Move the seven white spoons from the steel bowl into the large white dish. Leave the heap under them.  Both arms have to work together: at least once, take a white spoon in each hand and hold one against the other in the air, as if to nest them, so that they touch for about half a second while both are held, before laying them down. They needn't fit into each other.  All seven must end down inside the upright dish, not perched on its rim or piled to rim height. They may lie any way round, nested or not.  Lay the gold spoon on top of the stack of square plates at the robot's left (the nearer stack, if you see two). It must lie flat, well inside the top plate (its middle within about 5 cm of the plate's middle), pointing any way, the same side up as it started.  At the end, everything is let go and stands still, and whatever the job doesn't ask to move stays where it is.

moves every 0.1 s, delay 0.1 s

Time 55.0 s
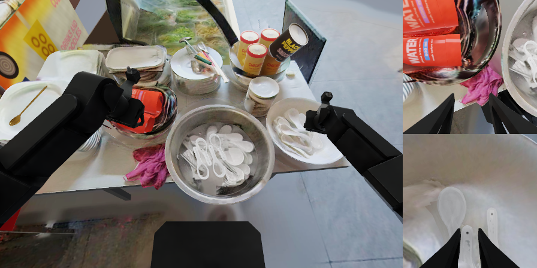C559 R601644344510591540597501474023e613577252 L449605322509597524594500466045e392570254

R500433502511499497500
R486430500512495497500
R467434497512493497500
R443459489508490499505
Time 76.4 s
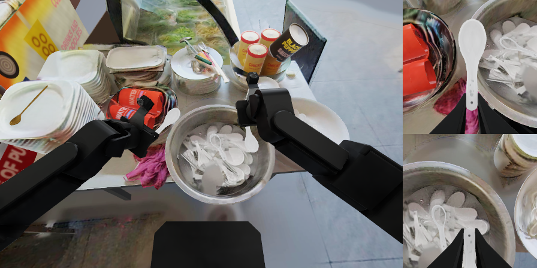C560 R542614339495591540600502507014e601581274 L467611320535579550582500443014e391572246

R572498531501514498490e532477500
R574495534502514496490
R572495534501515498490
R567509531500514498490
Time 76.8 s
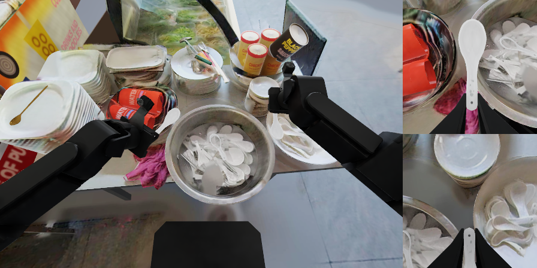C560 R567615350502592540599502489014e610576272 L467611320535579550582500443014e391572246

R566520529501514498490
R550542518500511498490
R534557510499507498490
R516561499496504500490
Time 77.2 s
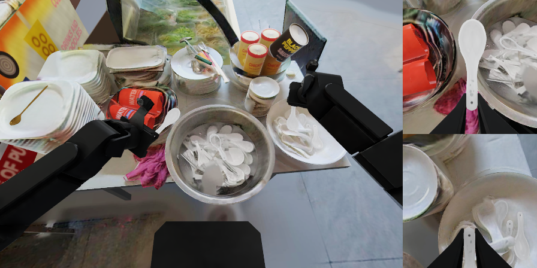C560 R586627361510590543597500477014e611576271 L467611320535579550582500443014e391572246

R502557494496502500490
R502537497
R504525499
R505512500
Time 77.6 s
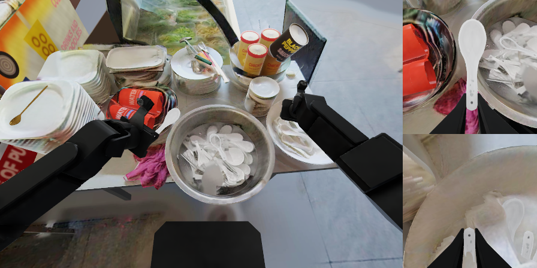C560 R586644360510591541597500476014e606580271 L467611320535579550582500443014e391572246

R503504499
hold
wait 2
R500499501500500500514
R500499501500500500510
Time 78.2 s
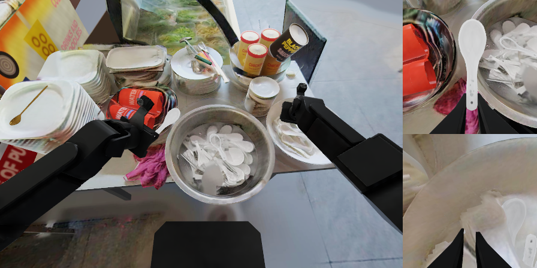C560 R587645359510591540597500475015e606580271 L467611320535579550582500443014e391572246

R500499501500500500509
hold
hold
hold
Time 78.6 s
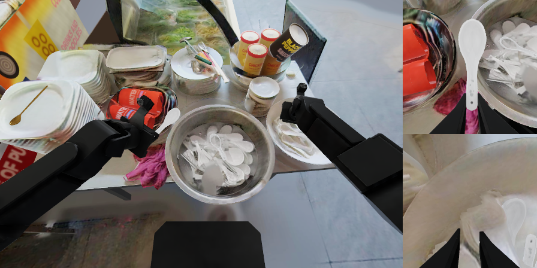C560 R587645359510591540597500475023e606580271 L467611320535579550582500443014e391572246

R500486501502500500500
R500474501504500499500
R497452503509499498500
R501439501511498497500
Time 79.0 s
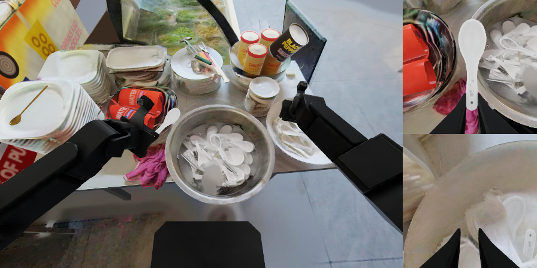C560 R585638359511590542596500474023e608579270 L467611320535579550582500443014e391572246

R488438493511494497500
R474443485511491497500
R452465474508487500506
R441485464504484500506e497512484
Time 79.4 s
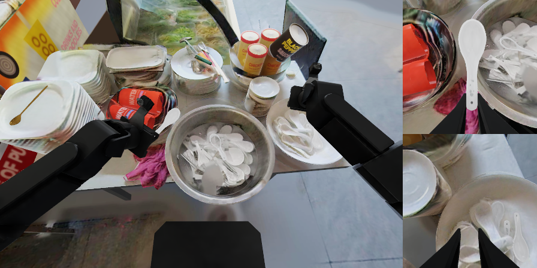C560 R579617355510583555598501481025e613578266 L467611320535579550582500443014e391572246

R439499459500484500508e491515485
R438502460500484501505
R434500463501483501507
R436500462500484501505
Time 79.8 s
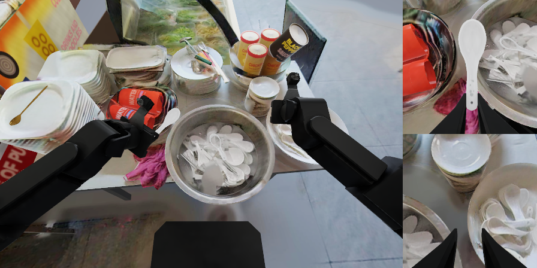C560 R561617342502583556600499498033e611582262 L467611320535579550582500443014e391572246

R438501461500484501507
R437501460500484501504
R439504459499484501506
R439507460498484501505
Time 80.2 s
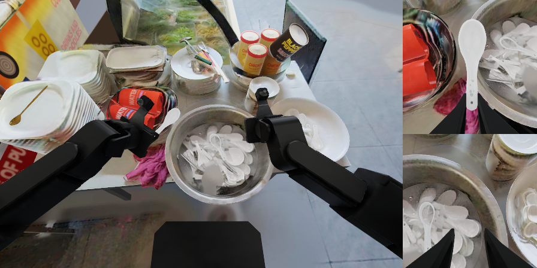C560 R536618327490583555598499520040e603587261 L467611320535579550582500443014e391572246

R450522466493487499505e473516497
R459535471488490498500e472515498
R480539483488496496500
R495536492490498495500
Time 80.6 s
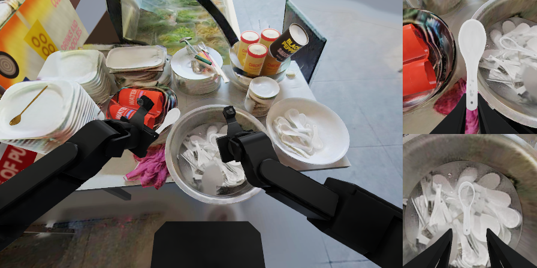C560 R519627317483589543594502533044e594592261 L467611320535579550582500443014e391572246

R502522497495499496500
R502509499
R499502498
R498501498
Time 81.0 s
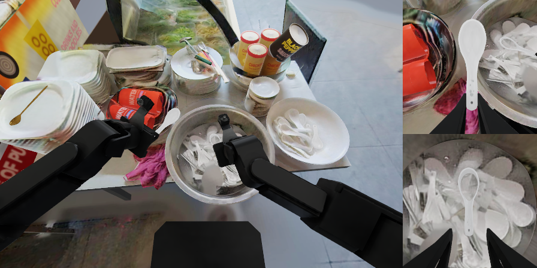C560 R520632316486591539594500533044e592593261 L467611320535579550582500443014e391572246

R498500498
R498500498
R498500499
hold
R498500499
R498500498
R498500498
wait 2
R500509499
R500518499
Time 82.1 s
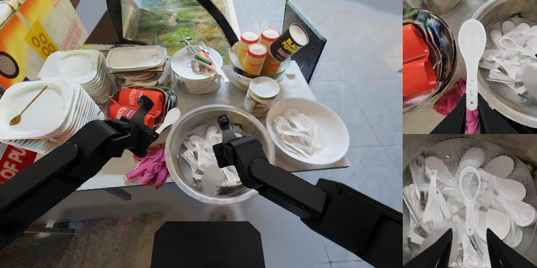C560 R519633316485590540594500534044e592593261 L467611320535579550582500443014e391572246

R503523497
R503523494497501500500
R502515496
R501510497
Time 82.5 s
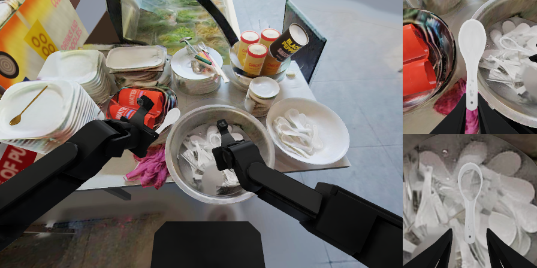C560 R519639316486591540594500535044e592594260 L467611320535579550582500443014e391572246

R501505499
R501503499
R501502499
R501502499
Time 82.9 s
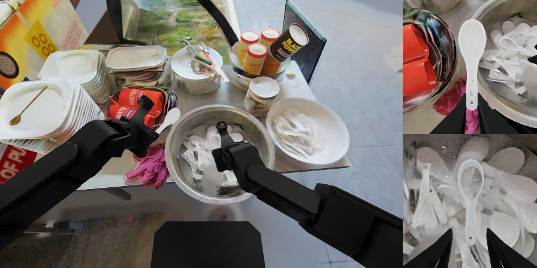C560 R519640315486591539594500534044e592594259 L467611320535579550582500443014e391572246

R501502499
R501502499
R502502499
R501502499
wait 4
R501500500500500500460
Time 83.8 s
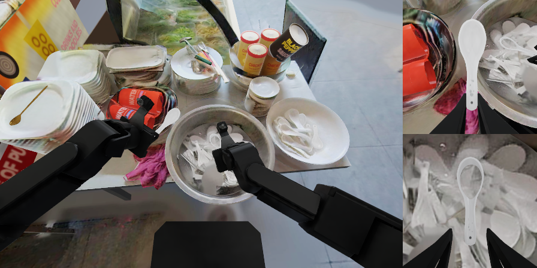C560 R520641315486591539594500534044e592594259 L467611320535579550582500443014e391572246

R500500500500500500460
R500500500500500500468
R500500501500500500486
R500500500500500500486
